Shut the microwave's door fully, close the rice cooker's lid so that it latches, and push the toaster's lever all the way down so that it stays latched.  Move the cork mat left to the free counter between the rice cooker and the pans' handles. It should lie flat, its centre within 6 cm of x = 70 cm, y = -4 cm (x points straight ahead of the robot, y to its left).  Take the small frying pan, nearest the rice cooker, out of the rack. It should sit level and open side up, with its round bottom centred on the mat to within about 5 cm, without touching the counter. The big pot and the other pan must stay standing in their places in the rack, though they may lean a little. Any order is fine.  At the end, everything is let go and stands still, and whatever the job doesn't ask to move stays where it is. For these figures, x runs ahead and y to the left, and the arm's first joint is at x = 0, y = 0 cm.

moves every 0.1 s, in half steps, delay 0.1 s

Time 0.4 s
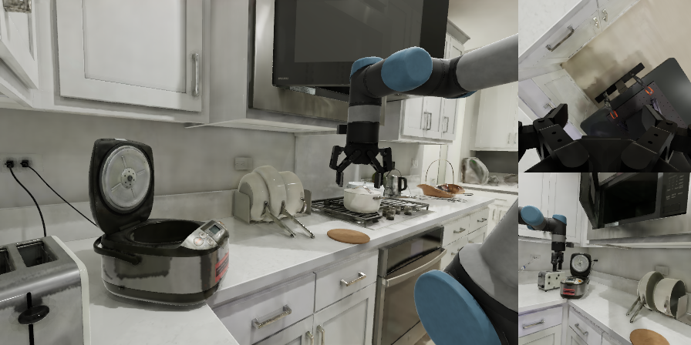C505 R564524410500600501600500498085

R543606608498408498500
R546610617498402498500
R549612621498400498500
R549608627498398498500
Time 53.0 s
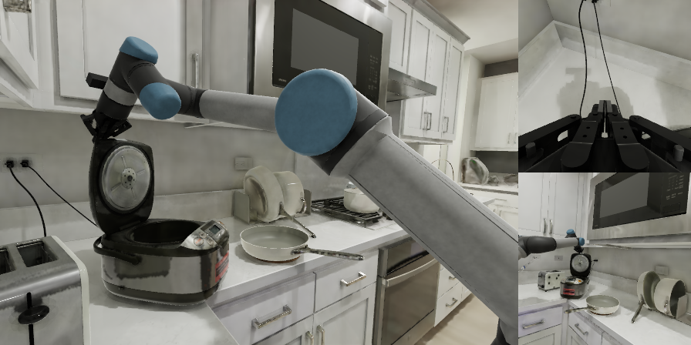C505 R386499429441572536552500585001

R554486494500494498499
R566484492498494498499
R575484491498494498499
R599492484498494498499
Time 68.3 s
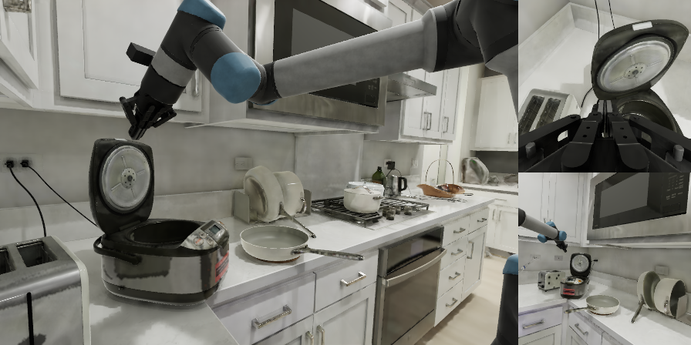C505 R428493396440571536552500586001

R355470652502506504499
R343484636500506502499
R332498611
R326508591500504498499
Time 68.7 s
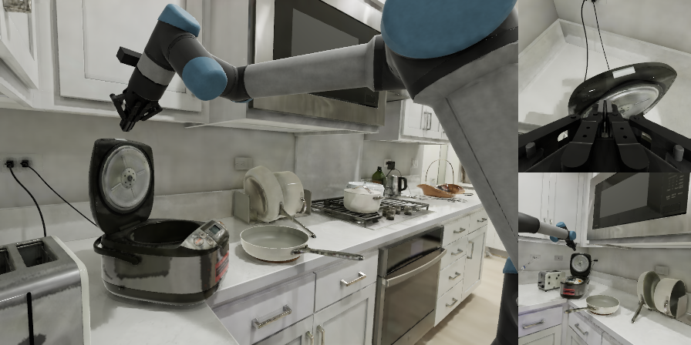C505 R411488415440570539554500584001

R338526574
R352542562498500496499
R399562544498496496499
R439574529496492497499
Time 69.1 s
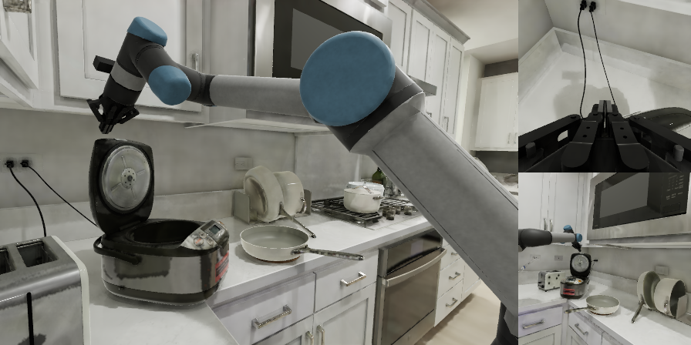C505 R391491426441570539555500583001

R472562515498492496499
R489544509498494498499
R497524504
R498514502
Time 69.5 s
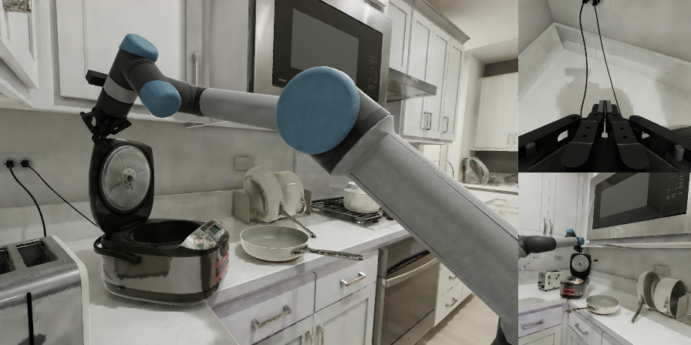C505 R386498429441572537553500585001

R500508502
R500504502
hold
hold
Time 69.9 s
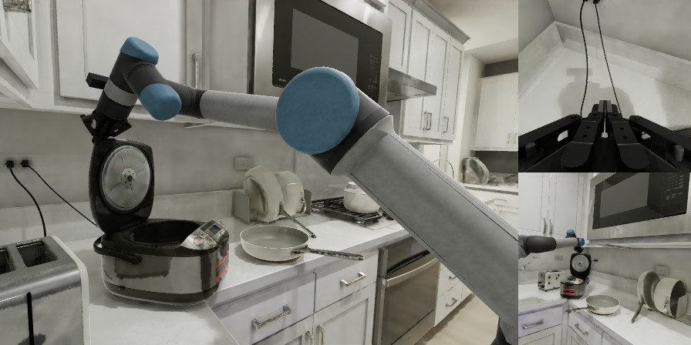C505 R386499429440572536552500585001

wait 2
R514496498500500498499
R530492498500498498499
R544488495500496498499
R556482493500494498499
R569482488500494498499
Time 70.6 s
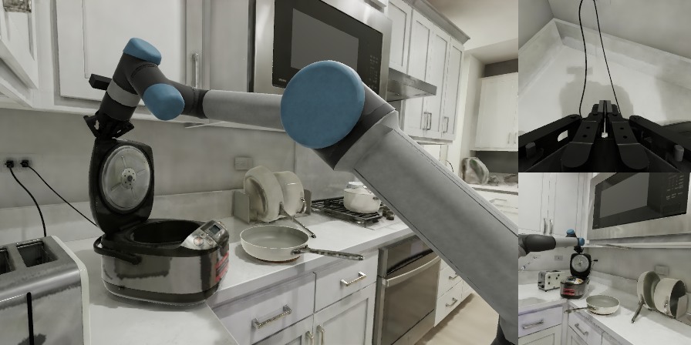C505 R388499429441573535552500586001

R579482485498494498499
R604490479498494498499
R626498473498492496499
R647512468498490496499
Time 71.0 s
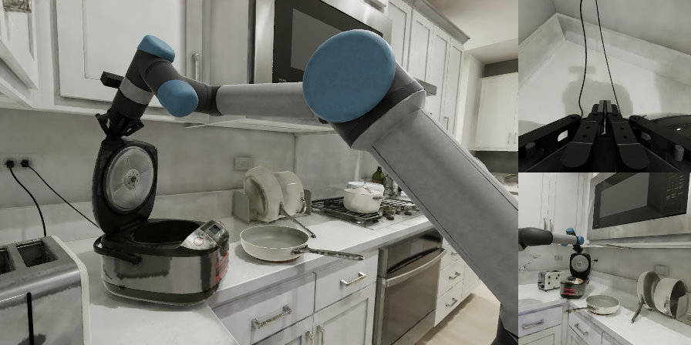C505 R397498427441574533549500587001

R661526465497490494499
R665544462497490492499
R666562460495490489499
R660582457494488485499
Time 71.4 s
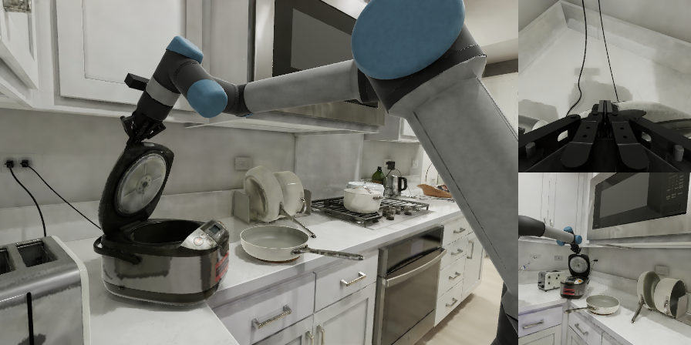C505 R415501423441575530545500589001

R654598455492488481499
R641616453489488477499
R629628454489488473499
R612636456488488471499
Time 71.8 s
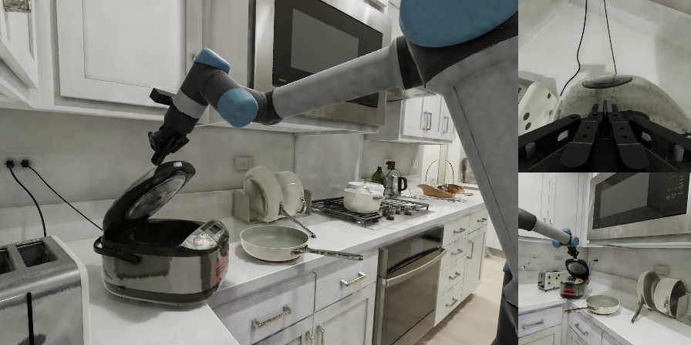C505 R433512418445580525541500591001

R598640458488486469499
R580636464488486471499
R567630468489486473499
R549608474491488479499
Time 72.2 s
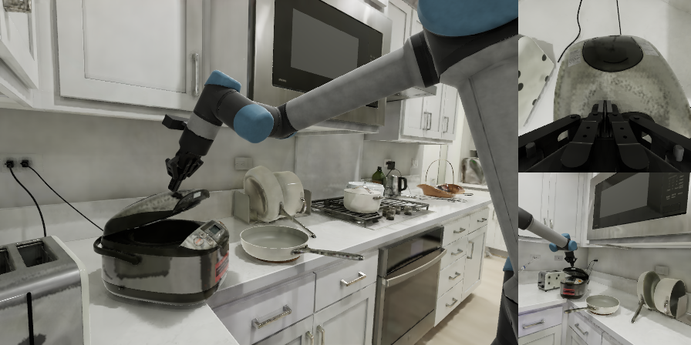C505 R445529413455587518536500593001

R538588481494492485499
R525564487495496491499
R515546492497498494499
R509534495
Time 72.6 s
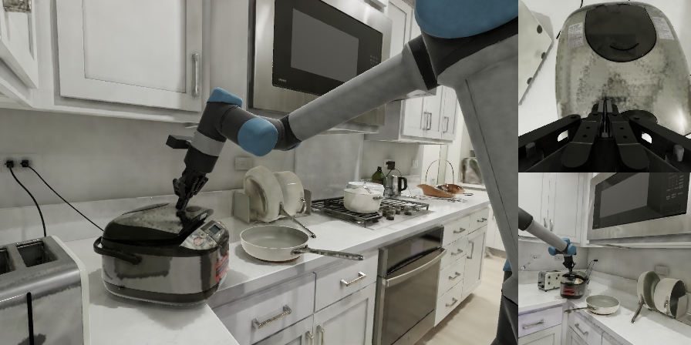C505 R450539411460591514532500595001

R505526495
R504524498
R504522498
R502520498
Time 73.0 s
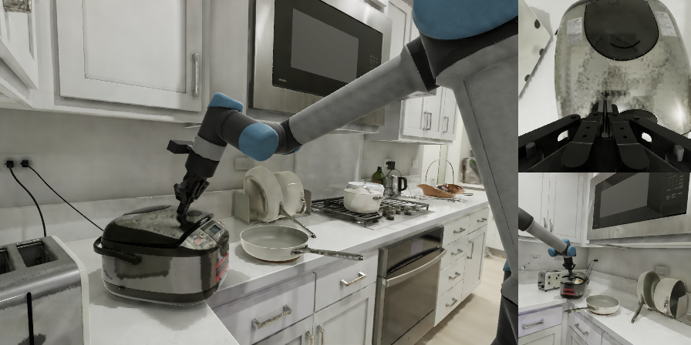C505 R451542411460591514532500595001

R502520498
R500518498
R500518498
R500514498
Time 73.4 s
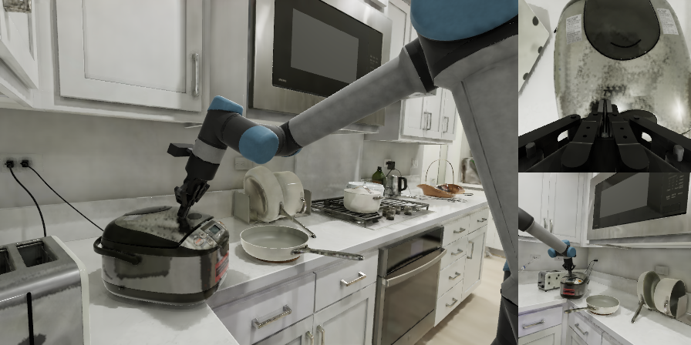C505 R451544411461591513532500595001

R500510498
R500508498
R500500500
hold
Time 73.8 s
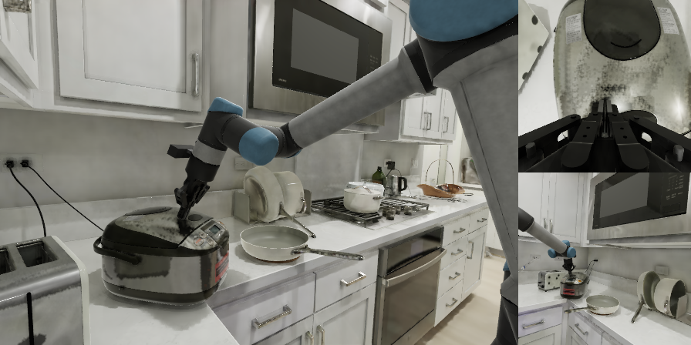C505 R451545411461591513532500595001

R502498500
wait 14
R504478500
R506456497
R518422496500500500525
R527394493500500500525
R541370491500500502540
R551356488502500502540
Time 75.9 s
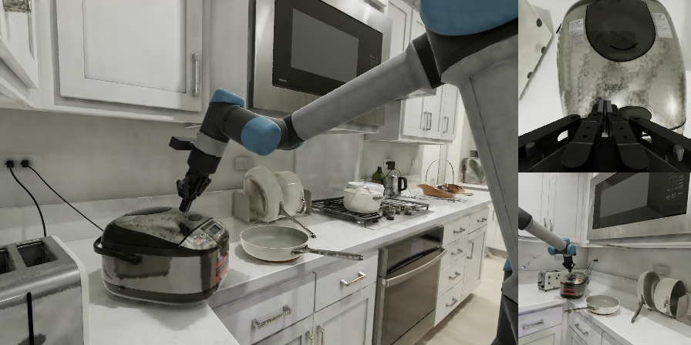C505 R453538410461591513532500595007

R551364488502500502540
R549376488502500502540
R535410492500500502540
R524438495500500500540
